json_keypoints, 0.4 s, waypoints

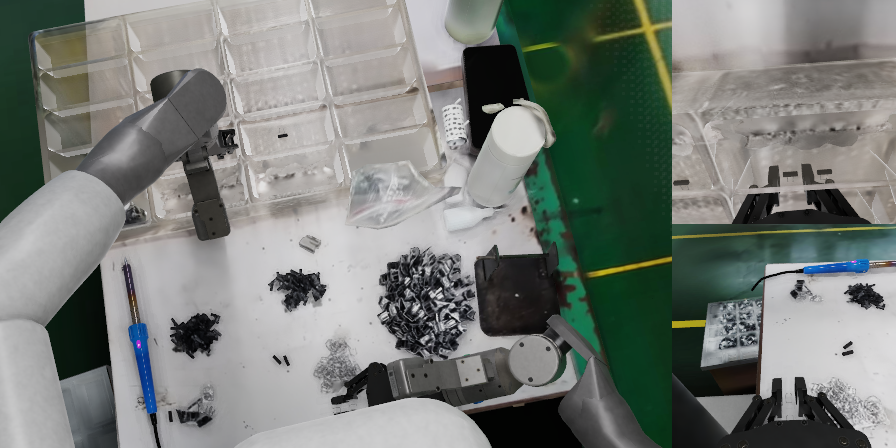R 179 -4 33, 0 93 -37, 100 0 0, 12. L 558 110 16, 17 0 -98, -2 100 -1, 22. Camera 105 17 1117, 28 -5 -96, -19 -98 0
{"right": {"points": [178.7, -115.2, 77.8, 162.5, -3.8, 33.1, 194.9, -3.8, 33.1]}, "left": {"points": [537.4, 110.7, 134.4, 557.7, 131.2, 16.1, 558.5, 89.6, 16.3]}}

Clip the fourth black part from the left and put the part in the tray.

{"right": {"points": [178.5, -115.3, 77.6, 161.7, -3.9, 33.0, 195.4, -3.9, 33.0]}, "left": {"points": [518.9, 112.2, 202.2, 538.7, 132.1, 83.8, 536.2, 91.1, 83.6]}}
